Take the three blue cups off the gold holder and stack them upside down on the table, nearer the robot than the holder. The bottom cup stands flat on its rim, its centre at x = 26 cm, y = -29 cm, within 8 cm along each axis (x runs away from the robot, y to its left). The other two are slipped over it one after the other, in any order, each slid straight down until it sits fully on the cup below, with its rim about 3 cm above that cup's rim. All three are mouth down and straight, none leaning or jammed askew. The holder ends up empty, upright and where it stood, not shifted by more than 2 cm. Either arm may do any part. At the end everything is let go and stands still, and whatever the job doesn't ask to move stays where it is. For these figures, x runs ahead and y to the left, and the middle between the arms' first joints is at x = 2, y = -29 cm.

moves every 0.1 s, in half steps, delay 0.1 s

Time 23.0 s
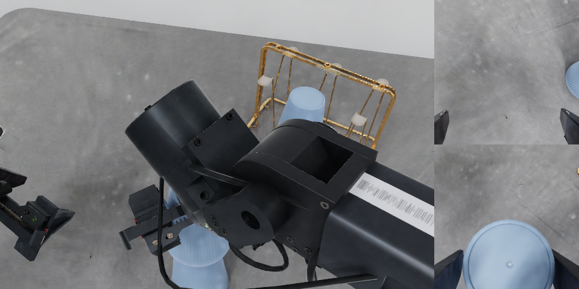C549 R497605317480581556589491545063 L450613323539576552581498442084

L492496500
L498498498
hold
L500496498
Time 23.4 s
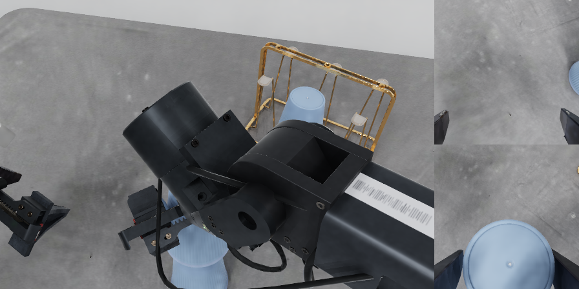C549 R496605317480581556589491545063 L449613324538577551581498442084

L498496498
L500498498
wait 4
R498520500
R496540499
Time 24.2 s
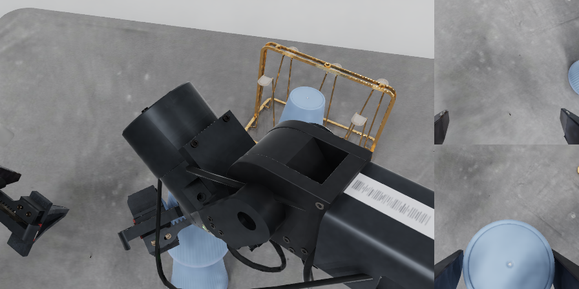C549 R496608317480581555589491545063 L449612323538577551581498442084

R496554499
R496558501
R497558503
R497558505
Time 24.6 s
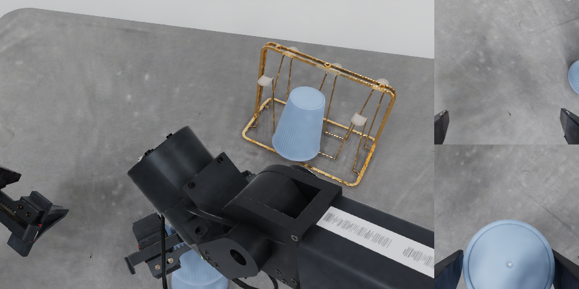C549 R496621317481581555589491545063 L449612323538577551581498442084

R497546505
R497536505
R497522505
R498516502
